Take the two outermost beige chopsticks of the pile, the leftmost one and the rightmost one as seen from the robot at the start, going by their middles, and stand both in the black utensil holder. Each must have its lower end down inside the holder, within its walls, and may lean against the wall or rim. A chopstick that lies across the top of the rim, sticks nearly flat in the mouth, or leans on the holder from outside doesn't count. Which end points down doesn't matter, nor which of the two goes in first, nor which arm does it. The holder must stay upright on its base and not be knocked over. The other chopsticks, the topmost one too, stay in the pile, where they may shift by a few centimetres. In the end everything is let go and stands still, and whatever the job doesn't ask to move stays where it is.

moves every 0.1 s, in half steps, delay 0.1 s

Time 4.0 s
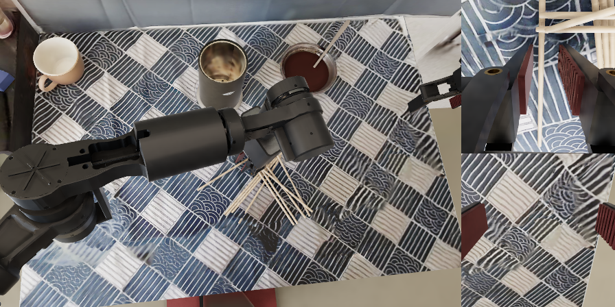C575 R625649317501600502599499513087e656616272 L528688292495600495555499417022e462588261

L500506502
L502506502
L500506500
L500500500
L500500500
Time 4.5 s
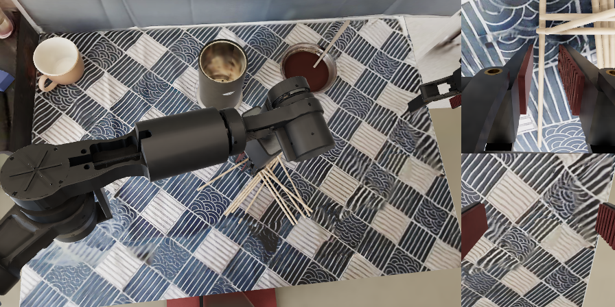C575 R625649317501600502599499513087e656616272 L528688292495600496555499417022e462588261

hold
hold
hold
L500500504
L495500506
L498500504500500500494
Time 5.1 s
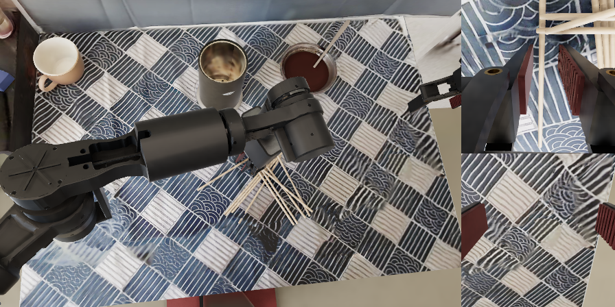C575 R625649317501600502599499513087e656616272 L528688292495600496555499416022e462588261

L500502504500500500494
L500502502500500500488
L498500502500500500490
L500500502500500500492
L500502500500500500495
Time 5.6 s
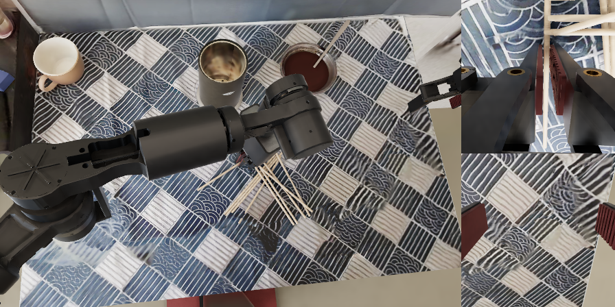C575 R625649317501600502599499513087e656616272 L528688294495600496555500416005e462588262

hold
hold
hold
L493498507500500500504
L488496517
L488482517503498494500
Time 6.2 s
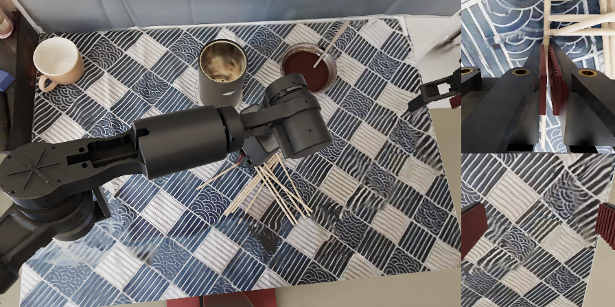C575 R625649317501600502599499513087e656616272 L527689294495600496555500416004e460587263

L493464515507498491500
L492434517512502481500e399472553
L494412520517502473500e377468553
L487398529521502472500
L491392529521500470500
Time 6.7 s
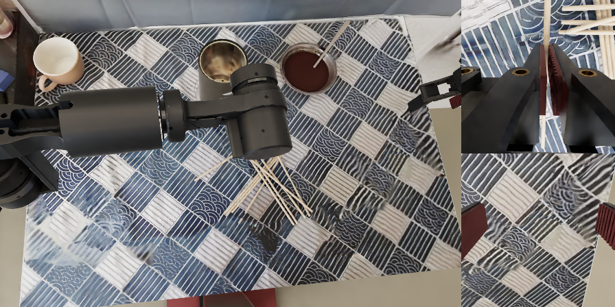C575 R625649317501600502599499513087e656616272 L526674298510599506555500417004e440583271

L493392531521500468500
L495392536521500468500
L494396542521500468500
L494398548521500468500
L493404556521500470500
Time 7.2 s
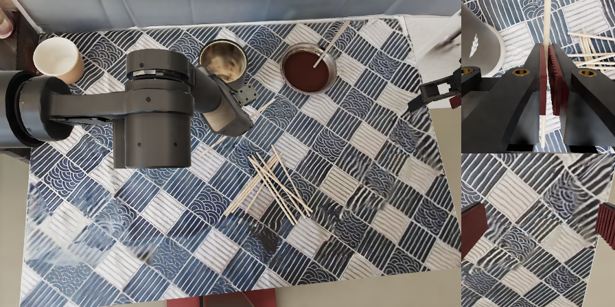C575 R625649317501600502599499513087e656616272 L526647307538590524555499416004e414581274

L494408564521500470500
L493416574521498468500
L491422579521498468500
L490430583521498470500
L492432588519498470500
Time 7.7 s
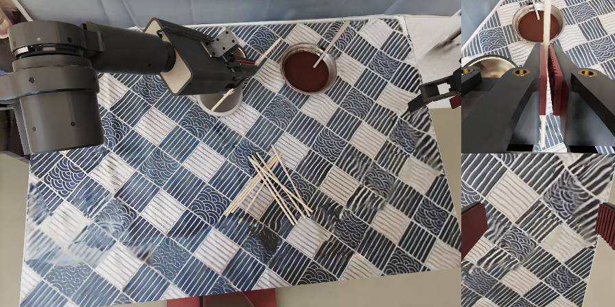C575 R625649317501600502599499513087e656616272 L525624325561569539555500416004e395583269

L492436590519500468500
L489440595519498468500e468538473
L491470557510498481500e488528483
L496494518503498494500
hold
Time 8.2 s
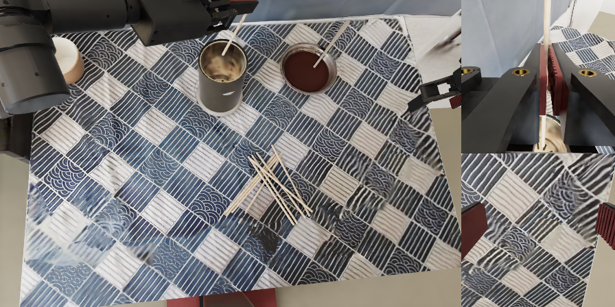C575 R625649317501600502599499513087e656616272 L523610344574547549555499417004e387589264

hold
hold
hold
L498524504e498510496
L491580509e494534481
L483646508e489562463
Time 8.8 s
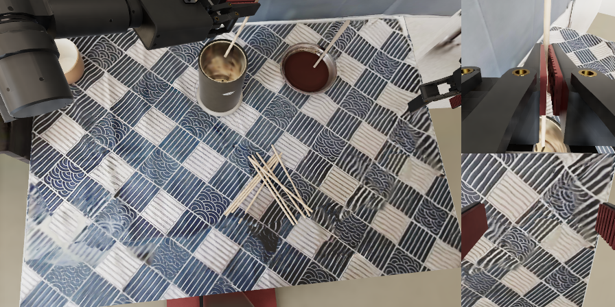C575 R625649317501600502599499513087e656616272 L524616345574546549555500416004e387593261

L474688498e487576449
L472682479498500502500e487570447
L478628476e490546461
L489556487e496520482
L498512496
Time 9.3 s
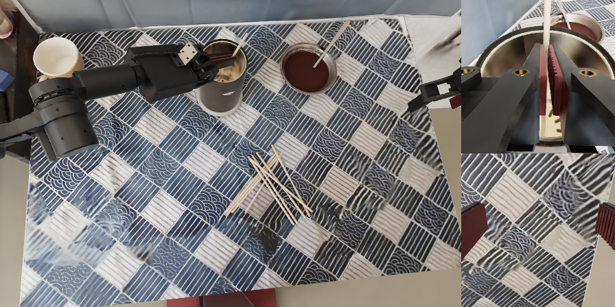C575 R625649317501600502599499513087e656616272 L518651342573548548555500417004e384605253

hold
hold
hold
hold
L500500500500502500515
L500500500500502500515
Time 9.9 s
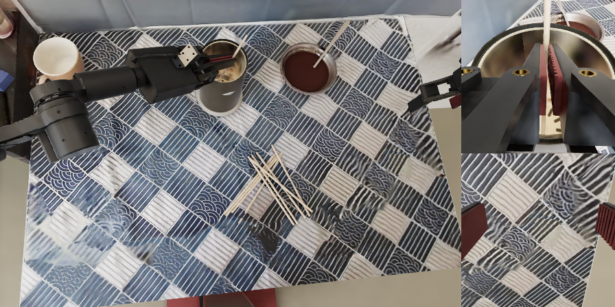C575 R625649317501600502599499513087e656616272 L518651342574547548555500416005e384606252

L500500502500500500513
hold
hold
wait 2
L477472488500500502500
L454446476498500504500
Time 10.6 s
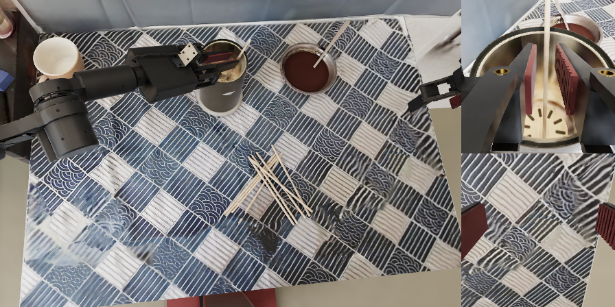C575 R625649317501600502599499513087e656616272 L518650341574548548554500416017e383604253

L432432470490500517500
L423430469483500529500
L420420471481500532540
L418420470481500532540
L418422470481500532540
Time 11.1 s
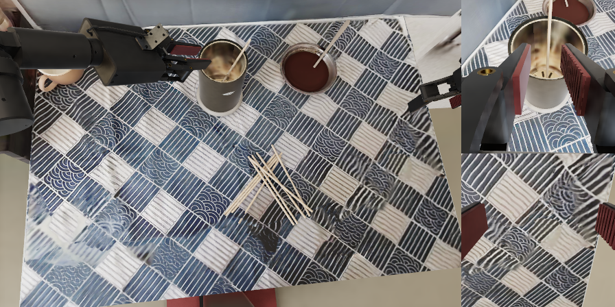C575 R625649317501600502599499513087e656616272 L500635333562568540554499416037e374584258

L420424471481500532538
L421424469481500530526
L419424468481500530515
L419426468481500532500
L421426469481500532500
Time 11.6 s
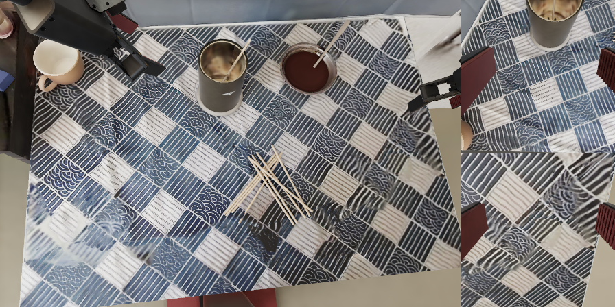C575 R625649317501600502599499513087e656616272 L478618324539589525554500416084e377565265

L455452484490500517500
L490482497
hold
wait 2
R490508497e494504499
R463530491494498501500e474514496
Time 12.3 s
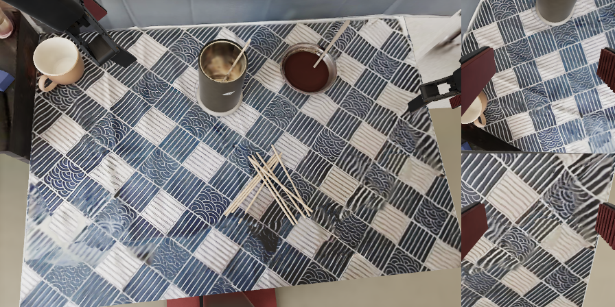C575 R625649317501600502599499513087e655617272 L471609322529594520554501416084e382557267

R424558479488494503500e447528491
R387578465484490505500e423536483
R358590449482486502500e404540477
R339592435482482500500e390536472
R328584422486476499500e385530467
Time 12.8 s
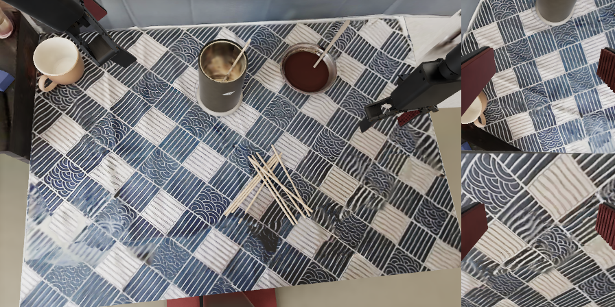C575 R601666309500600491598502520087e640624268 L471609322529594520554501416084e382557267

R331572416492472497500e385522463
R343556415496472496500e393514464
R366540423498474496500e409506467
R397524438502478498500e430500473
R437512462502486498500e457500482
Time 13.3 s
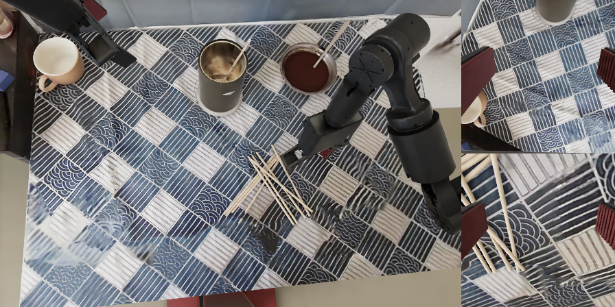C575 R561682288506599487591500542087e615628260 L471609322529594520554501416084e382557267

R473504483502494500500e481498492
R492500497
hold
hold
hold
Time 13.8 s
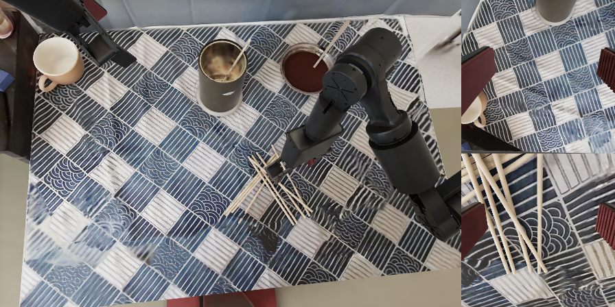C575 R558682286506599487589500545087e610628258 L471609322529594520554501416084e382557267

R496504504498500500460
R493508509498500498460
R493508513500500498460
R493508513500500500464
R495504508500500500484
R498506504500500500495
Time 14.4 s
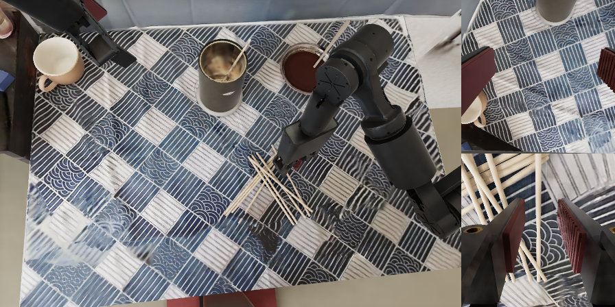C575 R557684289507599487590499544025e609628259 L471609322529594520554501416084e382557267

R498510504
R498510502
R498510500
R500510500
R500510500
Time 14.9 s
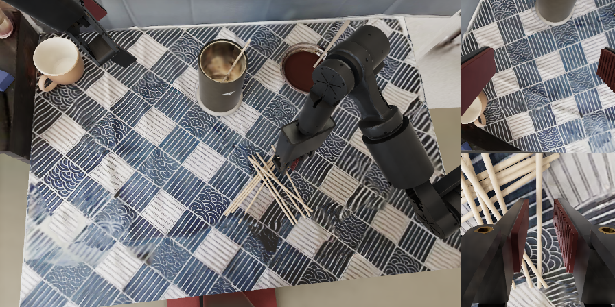C575 R556686289507599487590499544022e609628259 L471609322529594520554501416084e382557267

R500508500
R500506500
R500506500
R500508500
R500506500
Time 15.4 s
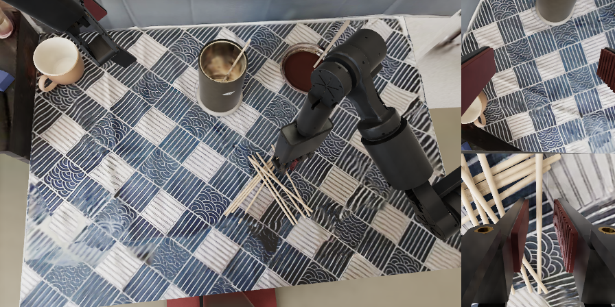C575 R556688290507599487590499544022e609628259 L471609322529594520554501416084e382557267

R500506498
R500506500
R500500500
hold
hold
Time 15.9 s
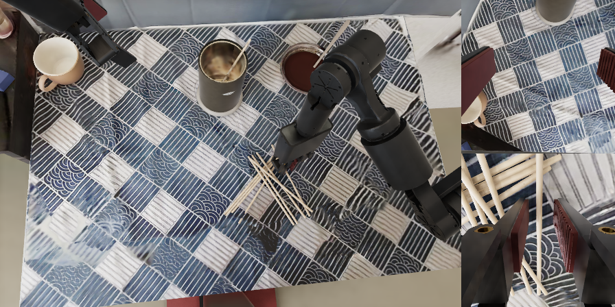C575 R556688290507599487589499545022e609628258 L471609322529594520554501416084e382557267

hold
R500502500500500500494
R500502500500500500494
R500502500500500500488
R502502500500500500490
R500502498500500500492
R502502498500500500495
